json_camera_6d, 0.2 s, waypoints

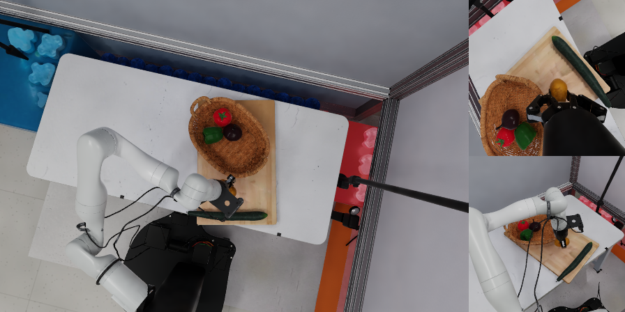R -30 139 1216, 23 9 97, -64 76 8, 47. Camera 1343, 0 -10 -99
{"arm": {"position": [-0.030, 0.139, 1.216], "rotation": [0.732, 0.640, -0.234, -0.641, 0.763, 0.083], "gripper": 0.047}}

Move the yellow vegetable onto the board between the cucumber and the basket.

{"arm": {"position": [-0.029, 0.177, 1.269], "rotation": [0.654, 0.715, -0.249, -0.724, 0.687, 0.070], "gripper": 0.002}}
